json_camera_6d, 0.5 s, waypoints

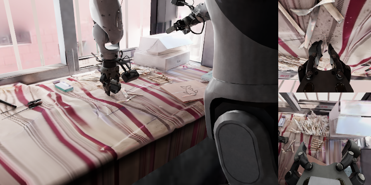R 166 -293 1103, -64 29 71, 66 -27 70, 121. L -119 -2 959, -1 91 41, -65 30 -70, 17. Camera 397, 1 -92 -40
{"right": {"position": [0.166, -0.293, 1.103], "rotation": [-0.392, -0.920, 0.017, 0.662, -0.269, 0.700], "gripper": 0.121}, "left": {"position": [-0.119, -0.002, 0.959], "rotation": [0.762, 0.268, -0.590, -0.648, 0.304, -0.699], "gripper": 0.017}}

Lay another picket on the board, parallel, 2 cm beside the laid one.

{"right": {"position": [0.166, -0.293, 1.103], "rotation": [-0.392, -0.920, 0.017, 0.662, -0.269, 0.700], "gripper": 0.121}, "left": {"position": [-0.118, 0.001, 0.959], "rotation": [0.757, 0.269, -0.595, -0.653, 0.300, -0.695], "gripper": 0.000}}
